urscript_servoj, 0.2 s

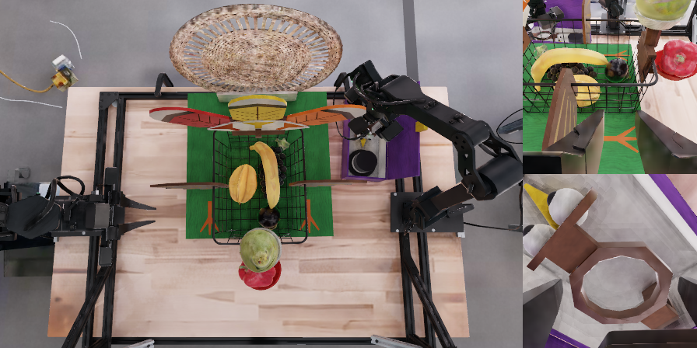R joints -60 101 64 -49 11 -100, 288 -329 57, 14 -14 -98, 76 65 1, 77. L joints -1 36 54 -45 -1 -1, -3 221 307, 0 -88 -48, -100 0 0, 19. Camera -2 -3 920, 13 -1 -99, 0 -100 1
servoj([-1.0385, 1.7607, 1.1085, -0.8629, 0.1906, -1.7475]) # right
rq_move(10) # right
servoj([-0.0117, 0.6340, 0.9353, -0.7866, -0.0124, -0.0130]) # left
rq_move(193) # left

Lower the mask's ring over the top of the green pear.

servoj([-1.0373, 1.7694, 1.0978, -0.8492, 0.1955, -1.7517]) # right
rq_move(8) # right
rq_move(194) # left
